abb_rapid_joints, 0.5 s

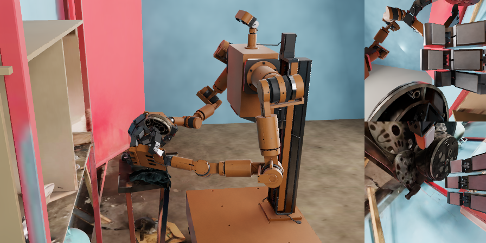R joints 120 -72 -147 -80 -139 22 146, 504 -78 114, 34 -7 -94, -93 14 -34, 60, tips -132 -48 135, -163 -117 128, -138 -145 130, -115 -172 117. L joints -83 -78 -72 94 -154 -11 -154, 489 162 305, -45 -67 59, 44 -74 -51, 0, tips -140 70 117, -118 88 111, -67 85 94, -46 110 85. Camera 509 1779 923, -9 -93 -34, -100 10 0
T_ROB_R: MoveAbsJ [119.8,-71.9,-147.5,-79.9,-139.4,22.1,146.4], vmax, fine, tool0;
T_ROB_R: g_MoveTo 60.4;
T_ROB_R: Set_thumb [-132.4,-48.3,135.2];
T_ROB_R: Set_index [-162.7,-117.1,127.9];
T_ROB_R: Set_middle [-137.8,-145.3,129.8];
T_ROB_R: Set_ring [-115.5,-172.1,116.6];
T_ROB_L: MoveAbsJ [-82.8,-78.4,-72.1,93.9,-153.5,-11.5,-153.9], vmax, fine, tool0;
T_ROB_L: g_MoveTo 0.0;
T_ROB_L: Set_thumb [-139.6,69.9,116.7];
T_ROB_L: Set_index [-117.7,88.4,110.7];
T_ROB_L: Set_middle [-67.3,84.8,93.8];
T_ROB_L: Set_ring [-46.2,109.8,84.6];

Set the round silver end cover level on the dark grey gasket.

T_ROB_R: MoveAbsJ [115.6,-69.8,-139.2,-94.4,-135.8,16.9,150.6], vmax, fine, tool0;
T_ROB_R: g_MoveTo 85.1;
T_ROB_R: Set_thumb [-131.2,-42.6,139.6];
T_ROB_R: Set_index [-186.8,-135.6,127.8];
T_ROB_R: Set_middle [-162.6,-165.0,126.3];
T_ROB_R: Set_ring [-138.7,-191.8,112.6];
T_ROB_L: MoveAbsJ [-80.1,-88.8,-67.9,95.0,-152.9,-6.2,-153.8], vmax, fine, tool0;
T_ROB_L: Set_thumb [-140.0,70.3,116.0];
T_ROB_L: Set_index [-118.1,88.9,111.2];
T_ROB_L: Set_middle [-67.4,85.0,93.9];
T_ROB_L: Set_ring [-45.7,109.1,83.9];
